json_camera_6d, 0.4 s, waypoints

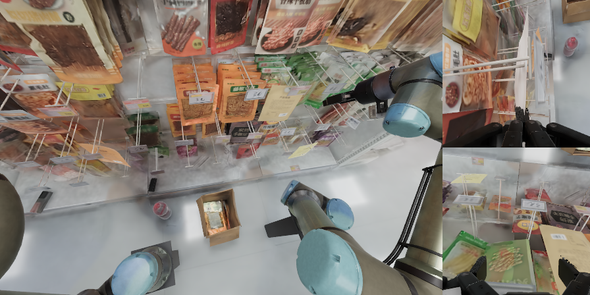R 430 -175 674, -21 -1 98, -96 20 -20, 87. L -737 -101 495, 6 19 98, 14 97 -19, 2. Camera 1314, 9 -49 -87
{"right": {"position": [0.430, -0.175, 0.674], "rotation": [0.199, 0.979, 0.048, -0.958, 0.205, -0.201], "gripper": 0.087}, "left": {"position": [-0.737, -0.101, 0.495], "rotation": [0.988, -0.150, -0.037, 0.140, 0.971, -0.193], "gripper": 0.002}}

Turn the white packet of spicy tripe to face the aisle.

{"right": {"position": [0.430, -0.175, 0.674], "rotation": [0.199, 0.979, 0.048, -0.958, 0.205, -0.201], "gripper": 0.087}, "left": {"position": [-0.739, -0.103, 0.500], "rotation": [0.988, -0.151, -0.038, 0.141, 0.971, -0.195], "gripper": 0.000}}
